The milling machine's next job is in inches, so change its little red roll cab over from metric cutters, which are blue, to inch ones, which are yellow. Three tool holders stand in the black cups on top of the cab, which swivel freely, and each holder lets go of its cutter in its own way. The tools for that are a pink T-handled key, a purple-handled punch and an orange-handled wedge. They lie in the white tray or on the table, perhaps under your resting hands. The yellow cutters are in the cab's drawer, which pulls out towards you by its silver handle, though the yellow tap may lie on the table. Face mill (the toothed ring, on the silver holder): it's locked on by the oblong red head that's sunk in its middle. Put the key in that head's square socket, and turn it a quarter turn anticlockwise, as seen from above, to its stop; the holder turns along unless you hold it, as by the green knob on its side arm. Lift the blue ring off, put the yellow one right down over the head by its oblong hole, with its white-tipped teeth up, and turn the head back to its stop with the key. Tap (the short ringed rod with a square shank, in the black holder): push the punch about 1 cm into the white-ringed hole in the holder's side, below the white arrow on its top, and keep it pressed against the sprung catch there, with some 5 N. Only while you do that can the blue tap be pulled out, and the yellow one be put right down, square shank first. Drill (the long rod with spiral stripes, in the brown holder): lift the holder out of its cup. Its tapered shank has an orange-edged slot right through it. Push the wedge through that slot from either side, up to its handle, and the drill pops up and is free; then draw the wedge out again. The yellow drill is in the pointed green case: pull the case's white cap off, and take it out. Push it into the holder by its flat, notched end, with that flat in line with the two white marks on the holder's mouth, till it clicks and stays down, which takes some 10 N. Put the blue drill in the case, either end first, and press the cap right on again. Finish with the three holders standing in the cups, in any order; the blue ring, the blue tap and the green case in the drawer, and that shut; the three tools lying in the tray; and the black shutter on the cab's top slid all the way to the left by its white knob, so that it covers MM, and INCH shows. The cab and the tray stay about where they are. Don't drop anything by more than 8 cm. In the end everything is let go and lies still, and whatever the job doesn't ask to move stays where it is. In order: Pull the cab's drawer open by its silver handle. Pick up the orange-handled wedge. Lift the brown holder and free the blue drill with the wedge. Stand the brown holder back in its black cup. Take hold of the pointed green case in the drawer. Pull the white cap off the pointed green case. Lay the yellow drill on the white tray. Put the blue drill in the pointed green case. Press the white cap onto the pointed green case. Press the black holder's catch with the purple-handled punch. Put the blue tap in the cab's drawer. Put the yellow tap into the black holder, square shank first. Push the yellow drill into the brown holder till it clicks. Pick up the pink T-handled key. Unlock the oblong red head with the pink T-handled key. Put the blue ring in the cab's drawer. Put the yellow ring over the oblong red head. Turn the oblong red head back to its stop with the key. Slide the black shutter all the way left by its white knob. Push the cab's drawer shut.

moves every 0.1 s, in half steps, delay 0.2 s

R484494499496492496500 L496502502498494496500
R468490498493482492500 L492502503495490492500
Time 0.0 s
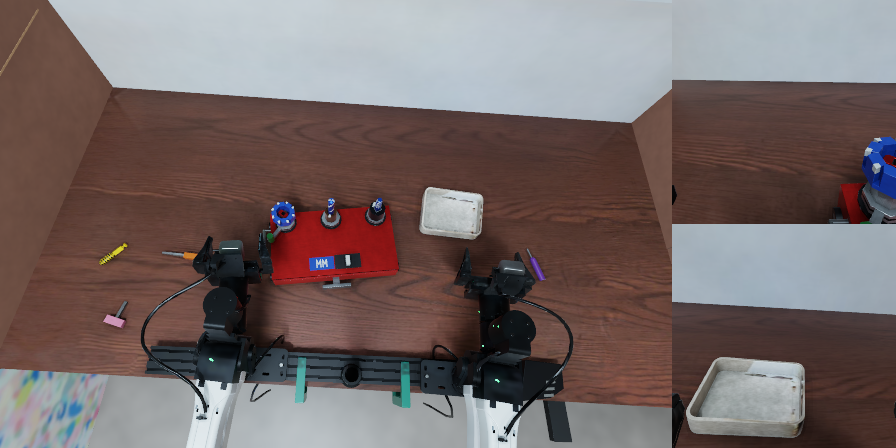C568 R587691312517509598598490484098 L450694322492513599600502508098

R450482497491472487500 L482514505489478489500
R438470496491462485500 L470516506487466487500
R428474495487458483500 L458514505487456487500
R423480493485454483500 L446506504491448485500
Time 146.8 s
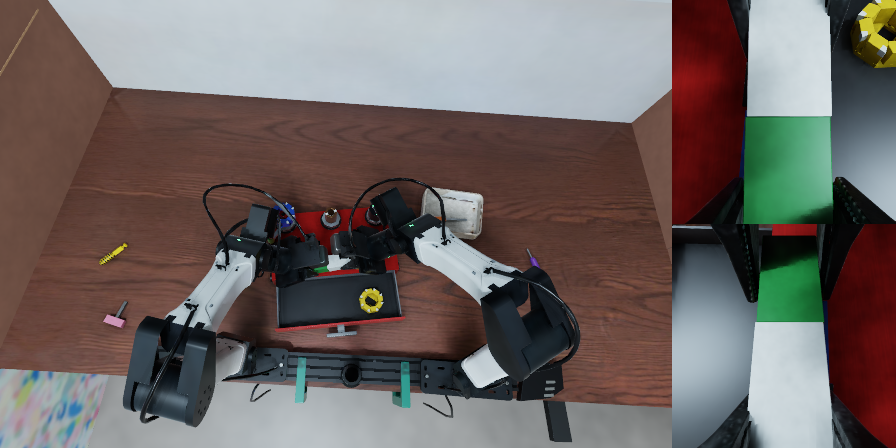C568 R508713314431572494489498599030 L493717312566575509514499401030

R490496499 L504494500
R492494499 L504494500
R492494499 L504494500
R492494499 L506494500
R494494498 L506494502
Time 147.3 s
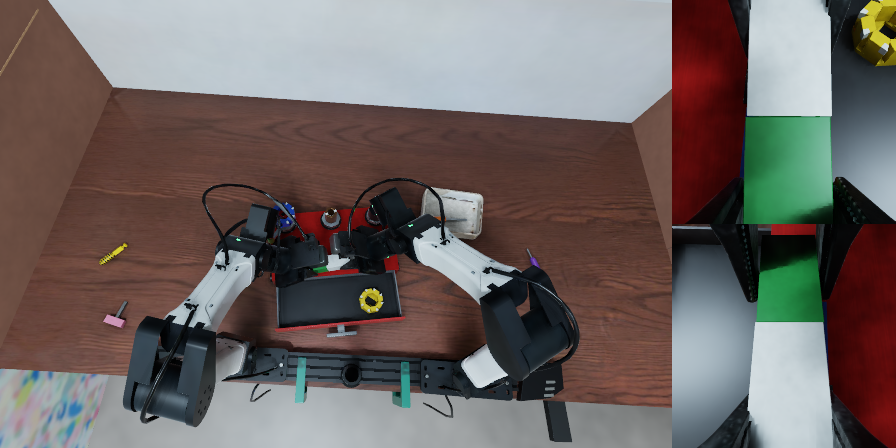C568 R508714314431572494489498599030 L492718312565575509515499401030

R494494498 L506494502
R494494498 L506494500
R494494500 L506494502
R494494500 L506494502
R494494498 L506494502
R494494500500500502518 L506494502
R494494498500500502518 L506494502
R492482503502498504515 L506494502
R505474516506500506500 L496502504
R518458525511502507500 L494504504502498506490
R530446526512502507500 L494506504502498506490
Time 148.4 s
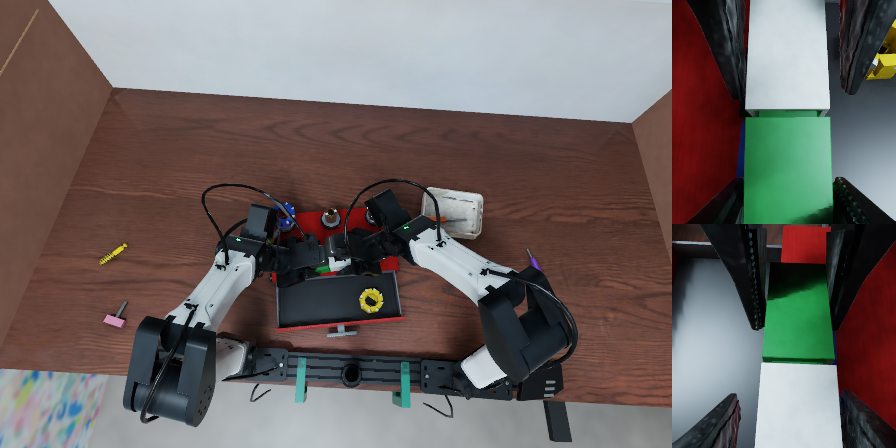C568 R504711313429570492486497599046 L494716312569572507513497401030

R552442529512502503500 L494506504502498506490
R566436534516504501500 L492506505500498506490
R576448531516502497500 L494506498498498506490
R580462525512500493500 L497506492
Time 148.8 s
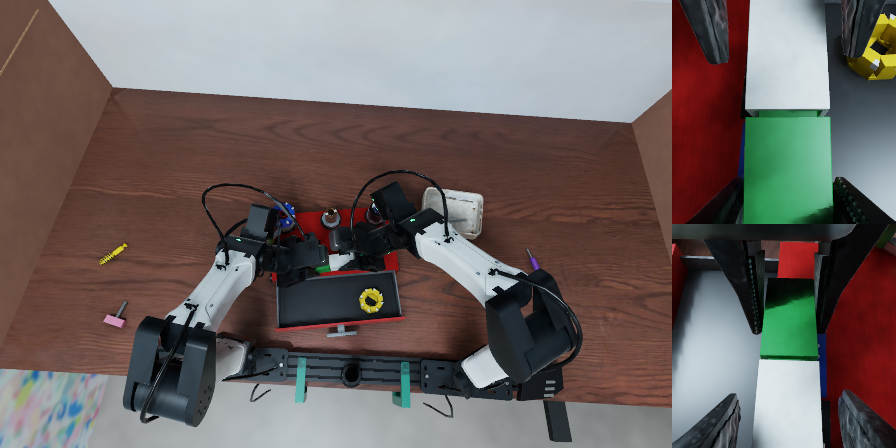C568 R509705315428569492488499599046 L494716312568573508514498401030

R565478514510500493500 L504500470494496506490
R549490507510498495500 L509492447493494511490
R532494502508498497500 L509496427491486517490
R526492504508500497500 L503510426487480521490
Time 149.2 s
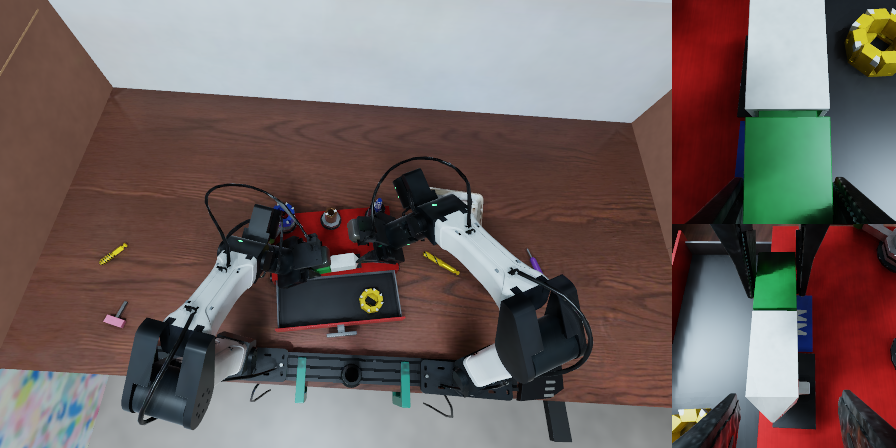C568 R517703317430571491488501599046 L495715309566575508513499401030

R522492505508502497500 L496522434485476523490
R522492505508502497500 L487524461487478519490
R522492505508502497500 L483534479491480517490
R524492504506502498500 L481542485493484516490
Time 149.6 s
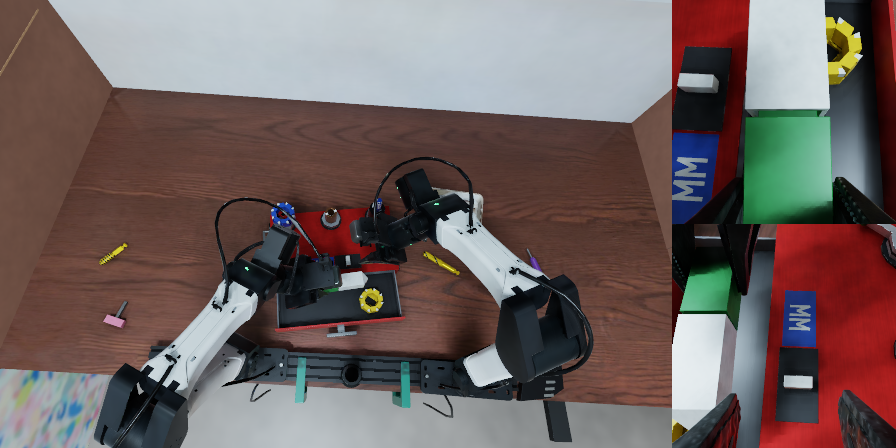C568 R517702316430570491487500599046 L498714298560579508518497402030

R518494503506502498500 L483544485495488514490
R512498501 L487538491499490512490
R508502499 L487534491501492510490
R508506497 L487528491499492508490
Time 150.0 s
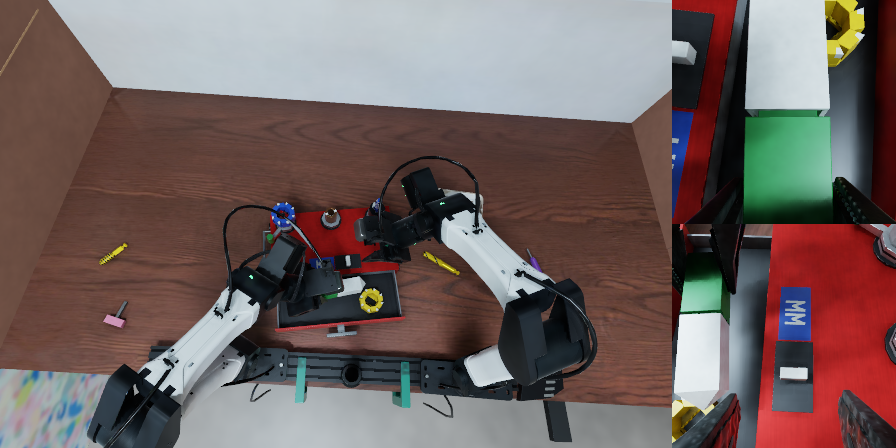C568 R519701317429570493488497599046 L497719297555583509523496403030

R506508498 L488520499500492506490
R504508498 L493510509502494504490
R504508498 L495508512504494502490
R502506498 L493508509
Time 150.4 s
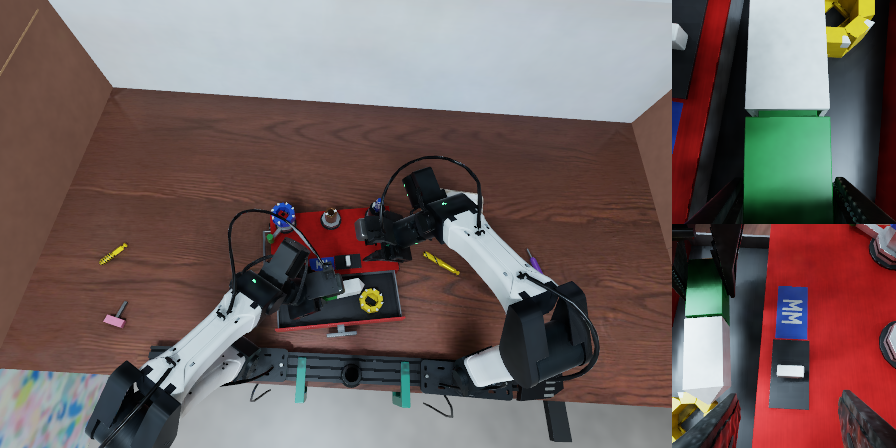C568 R520701317430571494488496599046 L497721297554584511525497403030

R502504498 L490510505
L490512501
L490512501
L490512501
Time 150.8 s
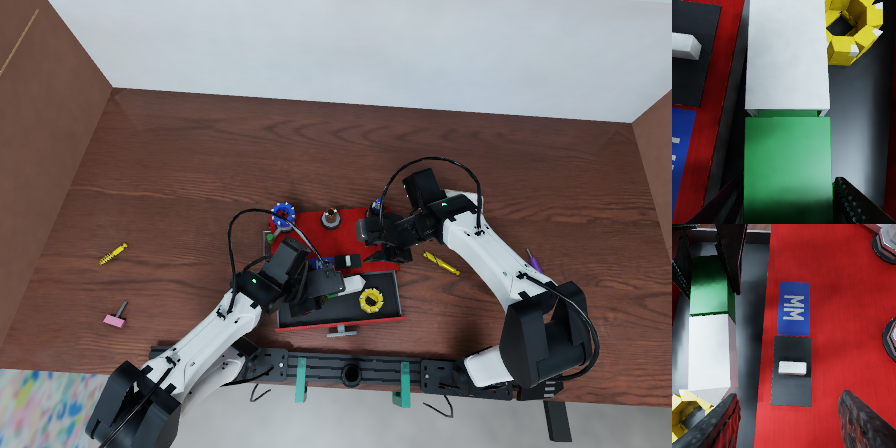C568 R520701317430571494488497599046 L498720298554583513526498403030

L490512499
L492510499
L496506500
hold
hold
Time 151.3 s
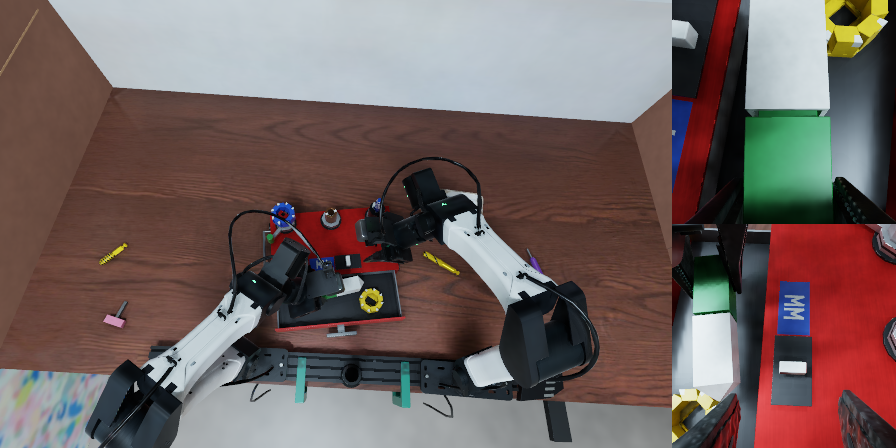C568 R520701317430571494488497599046 L497722297553584513526498404030

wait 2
R526514498500508496500 L494512500
R552528495497516490500 L490522501498500502490
R552528497499516490500 L490522497
R558518500501520492500 L494524494
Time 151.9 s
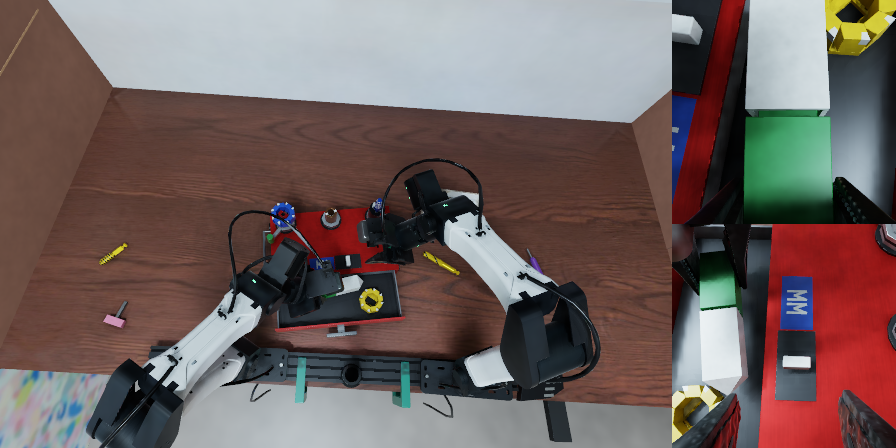C568 R524704316431573495492500600046 L496723298552584513528498404030

R568514500502524494500 L498526496502504502490
R580512501502528496500 L498534494
R582512499502530496500 L498530496
R580514497500530496500 L498524496
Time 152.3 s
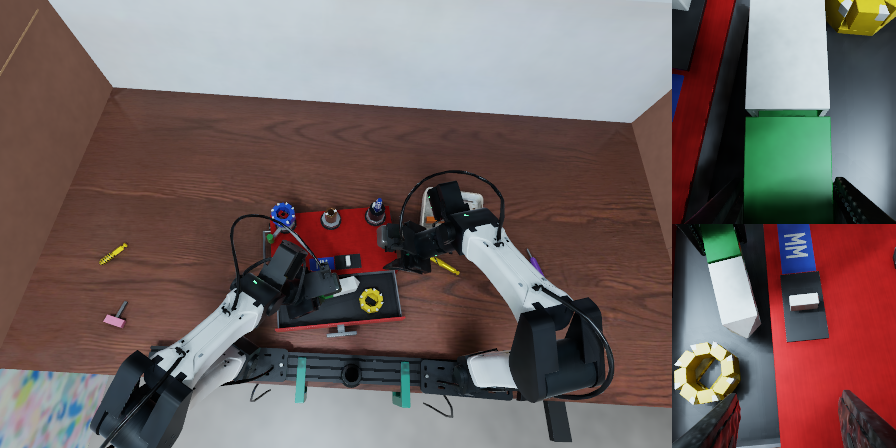C568 R536707315434575503506502600046 L495728298551585514529498404030

R580514497500528496500 L500520498502506502490
R580514497498528496486 L502512500504506500490
R582514495500526494486 L502508502504504500490
R578514495500526494493 L502502502504504500490
